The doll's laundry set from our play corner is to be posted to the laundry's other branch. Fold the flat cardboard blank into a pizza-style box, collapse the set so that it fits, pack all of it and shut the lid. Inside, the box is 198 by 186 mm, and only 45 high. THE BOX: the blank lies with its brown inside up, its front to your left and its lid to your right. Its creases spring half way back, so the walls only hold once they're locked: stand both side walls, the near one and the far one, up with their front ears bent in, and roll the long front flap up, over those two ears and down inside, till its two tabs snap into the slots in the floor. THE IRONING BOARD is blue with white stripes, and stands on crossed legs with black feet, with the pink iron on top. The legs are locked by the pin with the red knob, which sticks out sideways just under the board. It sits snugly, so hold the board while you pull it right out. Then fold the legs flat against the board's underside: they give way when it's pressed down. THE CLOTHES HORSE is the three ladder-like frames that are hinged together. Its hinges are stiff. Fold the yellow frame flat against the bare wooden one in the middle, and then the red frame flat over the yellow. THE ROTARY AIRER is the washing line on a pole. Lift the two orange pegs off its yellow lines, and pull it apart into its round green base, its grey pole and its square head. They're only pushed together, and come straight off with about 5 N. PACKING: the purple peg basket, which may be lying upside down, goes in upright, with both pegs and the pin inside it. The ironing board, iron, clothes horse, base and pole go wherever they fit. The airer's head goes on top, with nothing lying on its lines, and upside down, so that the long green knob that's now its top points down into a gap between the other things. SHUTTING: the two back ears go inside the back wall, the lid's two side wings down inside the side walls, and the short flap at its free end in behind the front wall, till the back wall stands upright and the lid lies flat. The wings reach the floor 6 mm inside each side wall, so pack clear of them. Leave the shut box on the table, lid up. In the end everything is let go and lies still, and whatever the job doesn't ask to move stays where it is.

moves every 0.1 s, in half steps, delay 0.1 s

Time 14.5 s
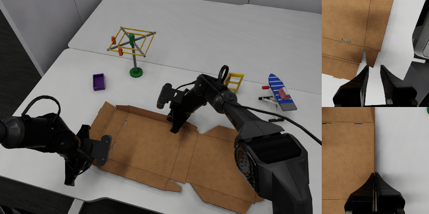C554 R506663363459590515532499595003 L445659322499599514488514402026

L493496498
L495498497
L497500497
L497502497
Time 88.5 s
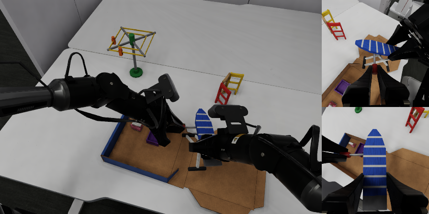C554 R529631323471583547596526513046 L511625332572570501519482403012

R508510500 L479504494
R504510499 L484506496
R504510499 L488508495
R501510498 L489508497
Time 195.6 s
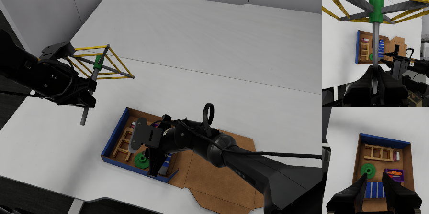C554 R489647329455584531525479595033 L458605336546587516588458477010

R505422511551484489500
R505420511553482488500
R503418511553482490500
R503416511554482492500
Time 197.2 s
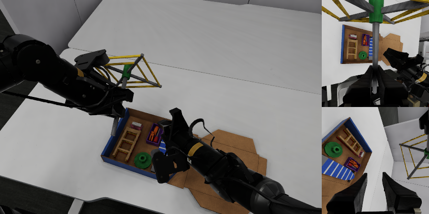C554 R500627332452548573484413547033 L476606330545588514588459478010

R507418504537484506500 L587490491505498494492
R509418503537482506500 L591490490505498494492
R509420503535484506500 L584490489505500494492
R511414501539480503500 L557490495
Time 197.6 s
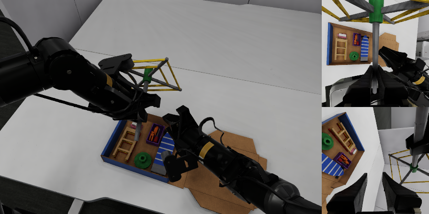C554 R503620333445536575479407529033 L490606326545588514588458478010

R515408500543476504500 L532492503
R519402501544472501500 L519492507
R518400497546468499500 L516492506
R516402497543466498500 L516490506
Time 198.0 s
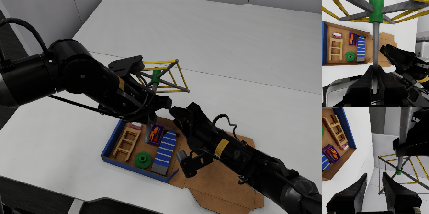C554 R507613334436524573474404509033 L494606326545588514588458478010

R512404498541468498500 L516490506
R506418498531474499500 L512492505
R497436503525482499500 L507496502
R492446507518486499500
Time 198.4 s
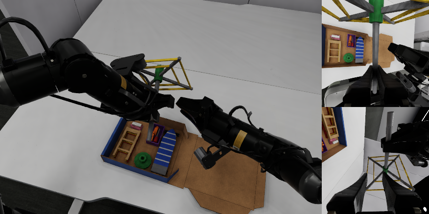C554 R510604335425515565471405489033 L495605326547587516587457477010

R486452510515490502500
R484456511513494502500
R482460510510496505500
R478462511509498503500
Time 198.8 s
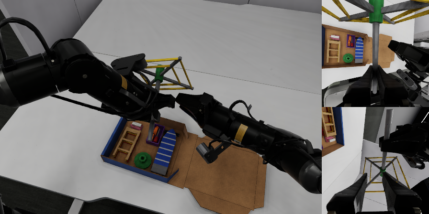C554 R510603336422514561470406484033 L496605326547587516587457477010

R478462511509498503500
R480462510509500503500
R488462510509502503500
R492464509509502503500
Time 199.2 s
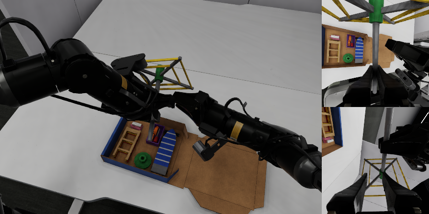C554 R507602337421514560471406483033 L496605326547587516587457477010

R494462508509502503500
R495462506509502503500
R495462506509502503500
R495462506509502503500
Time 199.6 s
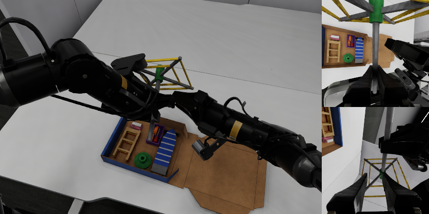C554 R507602338421514560471406483033 L496605326547587516587457477010

R497468503507502504500
R498476501505502503500
R500484500
R500490500
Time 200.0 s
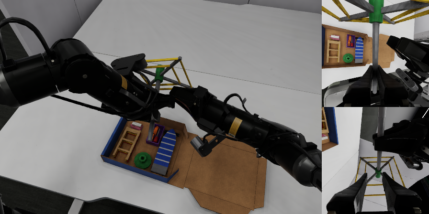C554 R506599338422511561472406480033 L496605326547587516587457477010

R500496500
hold
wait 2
R483496513500502500500
R468492526501504498500
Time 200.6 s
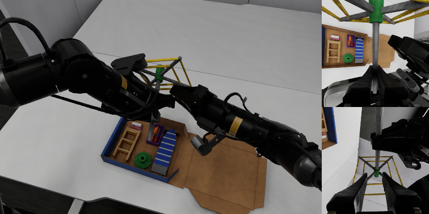C554 R506598339422510561472406480033 L496605326547587516587457477010

R464492532
R468504533
R473512529
R478516523
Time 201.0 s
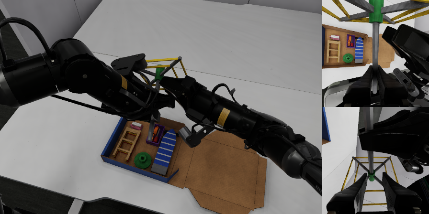C554 R500595343423509563471407478033 L496605326547587516587457477010

R480514518
R484514517
R486512517
R488514514
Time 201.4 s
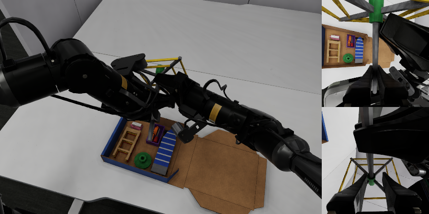C554 R498595345423510563471407479033 L496605326547587516587457477010

R489512514
R489512514
R493512512
R496512507
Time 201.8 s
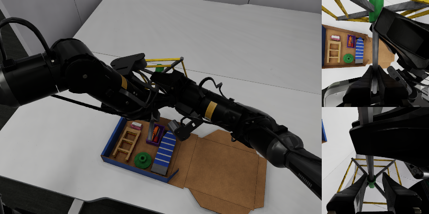C554 R496596347423510563471407479033 L495605327547587516588457477010

R497512505
R497512505
R497512505499500498475
R499512504499500498475
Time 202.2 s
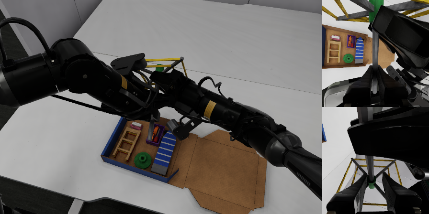C554 R495596347423511563470407479028 L496605327547587516587457477010

R498504501500500500487
R498500499501500502490
R498500499501500502490
R498500499501498502490
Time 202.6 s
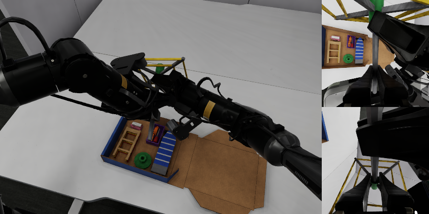C554 R496597348424511564469407480019 L496605327547587517587457477010

hold
hold
hold
hold
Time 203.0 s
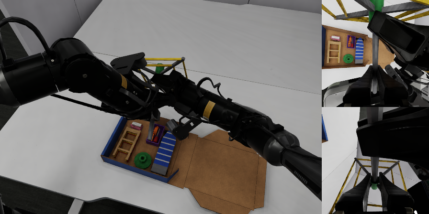C554 R495597348424511564470407479019 L496605327547587517587457477010

hold
R503498503500502500490 L497508490495502504492
R509498510500506500490 L494514481492502507492
R514496512500508500490 L493518477490502509492
R517496516498512501490 L491522471488502510492
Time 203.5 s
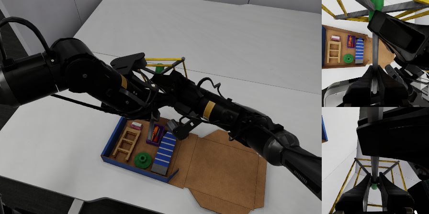C554 R495597348423510564470407480019 L495605327546587516588458477010

R520494519499510498490 L488524468487504512492
R521492521501508498490 L483524470485506513492
R523492520501510498490 L484526475487502512492
R525496520499514498490 L485526479489498512492
